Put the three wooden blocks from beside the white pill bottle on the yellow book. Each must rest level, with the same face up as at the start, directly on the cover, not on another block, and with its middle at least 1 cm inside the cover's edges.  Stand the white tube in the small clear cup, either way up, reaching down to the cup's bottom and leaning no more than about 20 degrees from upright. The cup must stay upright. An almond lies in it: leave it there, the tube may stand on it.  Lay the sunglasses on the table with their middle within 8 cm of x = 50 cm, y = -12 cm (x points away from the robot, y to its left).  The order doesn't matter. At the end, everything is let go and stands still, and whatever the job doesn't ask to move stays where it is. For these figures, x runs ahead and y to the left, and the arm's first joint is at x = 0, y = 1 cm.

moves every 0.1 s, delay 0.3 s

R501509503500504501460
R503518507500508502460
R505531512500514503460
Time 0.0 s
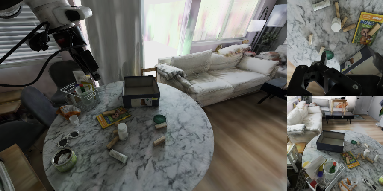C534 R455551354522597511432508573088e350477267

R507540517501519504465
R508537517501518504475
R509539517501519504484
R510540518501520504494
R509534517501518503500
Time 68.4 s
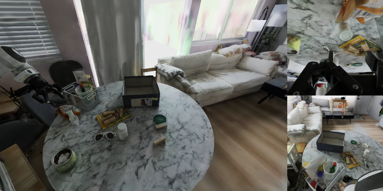C534 R380607390562576481528500596065e364482311

hold
hold
hold
hold
hold
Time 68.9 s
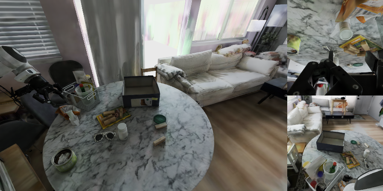C534 R380607390562576481529501596065e364482311

hold
hold
hold
hold
hold
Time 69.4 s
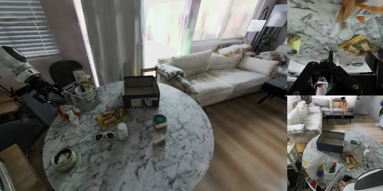C534 R380607390562576481529501596065e364482311

hold
hold
hold
hold
hold
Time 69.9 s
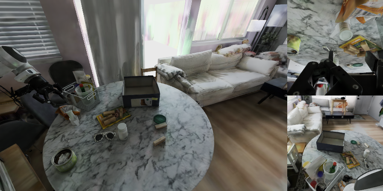C534 R380607390562576481529501596065e364482312

done
